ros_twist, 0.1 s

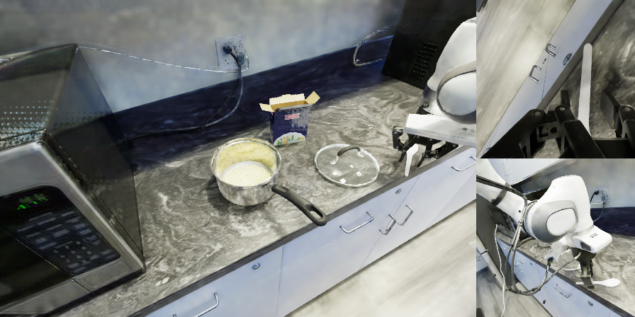R 540 -147 15, 0 -3 -100, 86 50 -1, 38. Camera 326 453 483, 68 -29 -67, -46 -89 -8

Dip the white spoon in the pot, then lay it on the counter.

twist: {linear: {x: 0.004, y: -0.004, z: -0.001}, angular: {x: -0.02, y: -0.05, z: -0.01}}
gripper: {position: 0.038}
